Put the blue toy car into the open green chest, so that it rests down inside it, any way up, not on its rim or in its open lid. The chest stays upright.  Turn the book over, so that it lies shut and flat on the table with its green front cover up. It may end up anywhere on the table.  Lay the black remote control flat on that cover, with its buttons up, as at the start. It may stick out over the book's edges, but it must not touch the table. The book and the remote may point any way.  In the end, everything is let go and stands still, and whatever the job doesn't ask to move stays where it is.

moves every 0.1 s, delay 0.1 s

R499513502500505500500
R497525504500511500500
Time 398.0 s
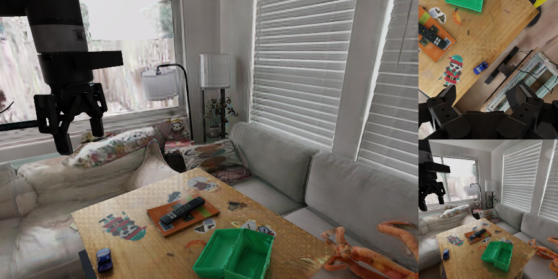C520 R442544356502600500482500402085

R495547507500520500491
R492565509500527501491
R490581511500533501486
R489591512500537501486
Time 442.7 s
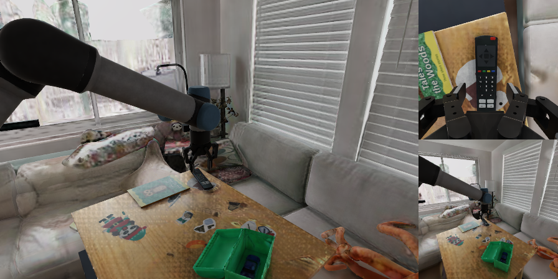C520 R491612462500600500592500540058

R498529501
R499521501
R499514501
R499508501
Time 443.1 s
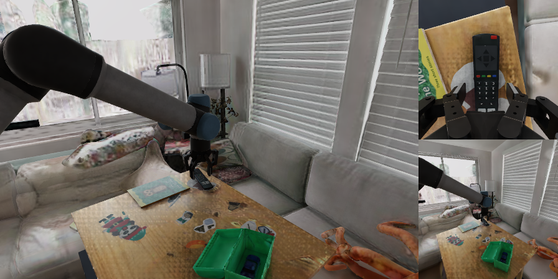C520 R491618462500600500592500539058

R499504501
R499502501
R499501501
hold
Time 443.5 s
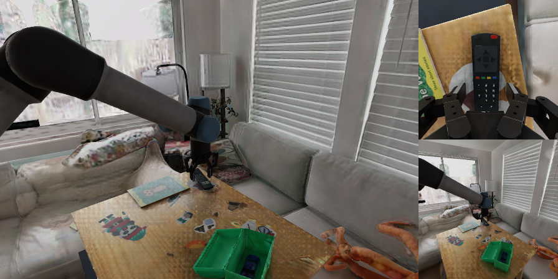C520 R491619462500600500592500539058

hold
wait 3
R500500500500501500460
R500500500500501500460
R500500500500501500460
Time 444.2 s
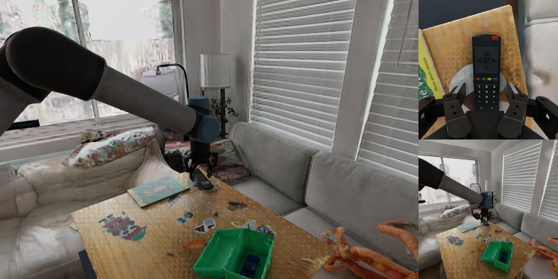C520 R491619462499600500592500539058

hold
R500500500500500500460
R500500500500500500466
R500500500500500500466
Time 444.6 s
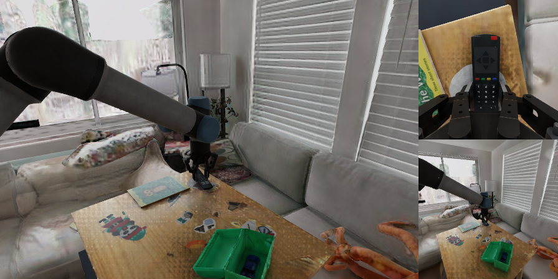C520 R491619462500600500592500539035

R500500500500500500466
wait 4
R499485500
R498471499
R483458492
R468447486
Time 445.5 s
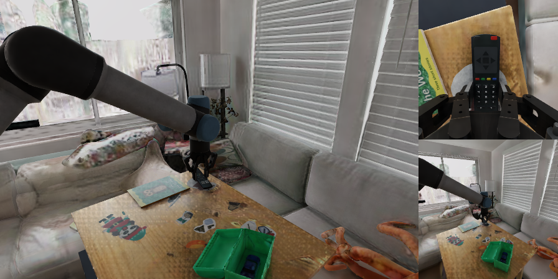C520 R490618462499600500592501539035

R447454477
R430464470
R418476465
R412483462
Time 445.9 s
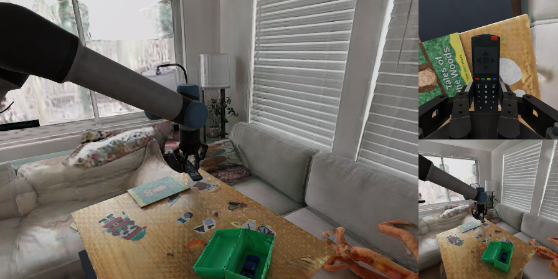C520 R477607456499600500592501539035

R416499463
R422512466
R444525475
R464533484
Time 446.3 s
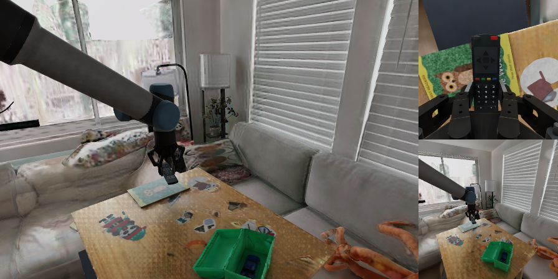C520 R459607448499600500592501539035

R480533491
R491530496
R496521498
R498514499
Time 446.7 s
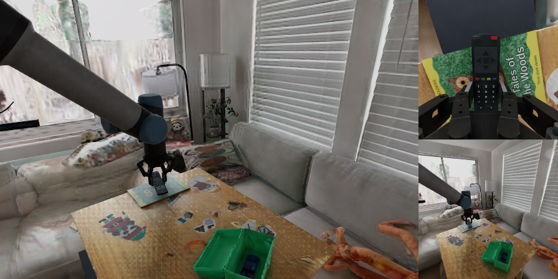C520 R453615445499600500592501539035

R499507500
R500504500
hold
hold
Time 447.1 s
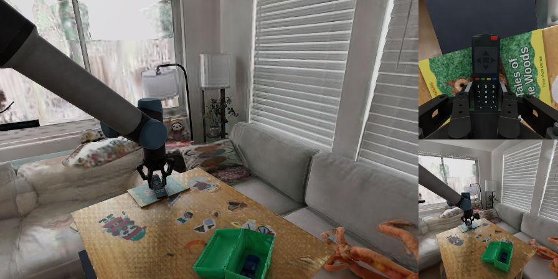C520 R452617445499600500592500539035

hold
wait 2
R500499500500500500514
R500499500500500500514
R500499500500500500514
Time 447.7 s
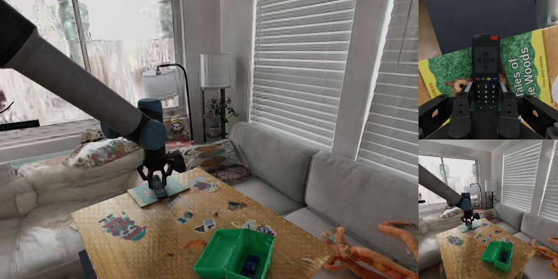C520 R452617445500600500592500539035

R500499500500500500514
R500499500500500500511
hold
hold
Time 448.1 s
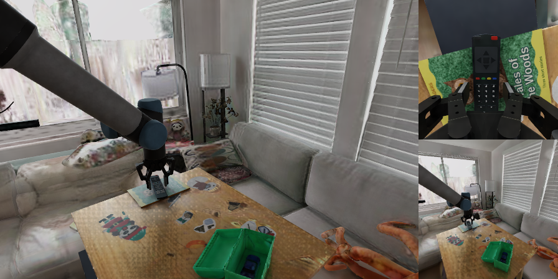C520 R452617445499600500592500539048

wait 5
R500486500500500499507
R500473500500500499507
R500452500500500500514
R500435500500500500514
R500427500500500500513
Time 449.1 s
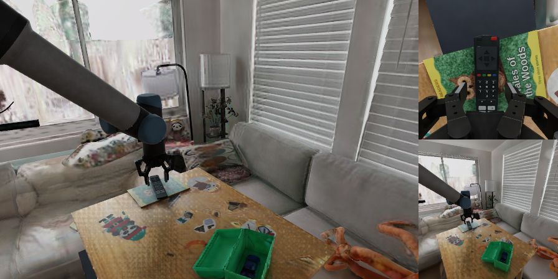C520 R452612445500600500592500539055

R500424500500500500512
R500434500500500500508
R500446500500500500508
R500463500
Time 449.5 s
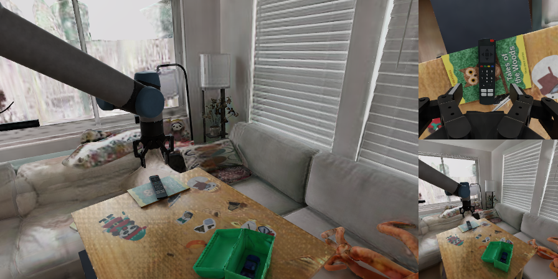C520 R452595445500600500592500539067

R500477500
R501488500
R501494501
R501498501
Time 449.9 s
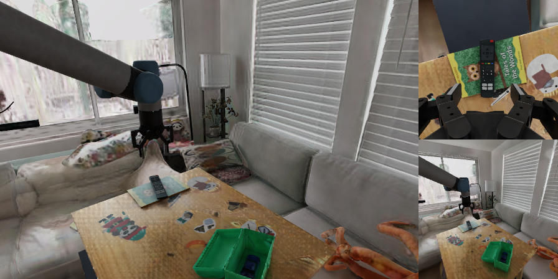C520 R452588445500600500592500539070

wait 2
R500502500
R500502500
R500502500
R500502500
R500502499
R499503499
R499502499
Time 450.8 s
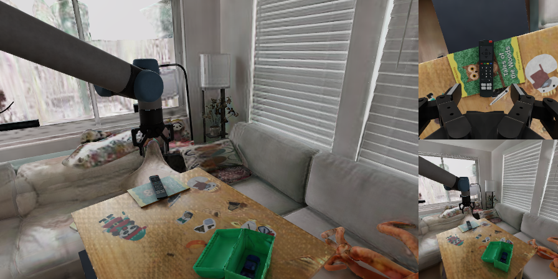C520 R452587445500600500592500539070

R499502499
hold
hold
hold
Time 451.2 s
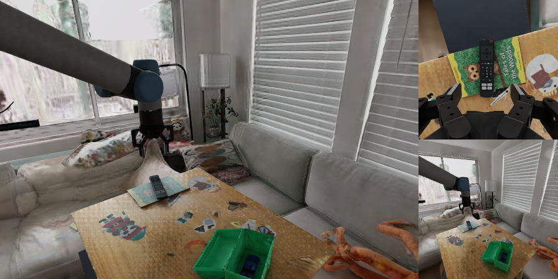C520 R452587445500600500592500539070

hold
hold
hold
hold
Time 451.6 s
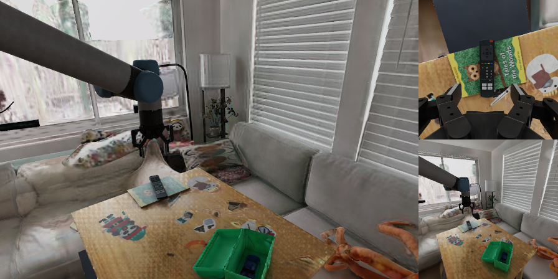C520 R452587445500600500592500539070

hold
hold
hold
hold
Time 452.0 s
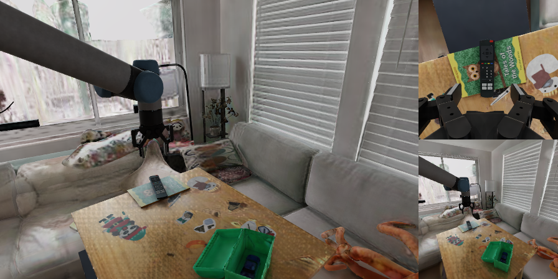C520 R452587445500600500592500539070

hold
hold
hold
hold
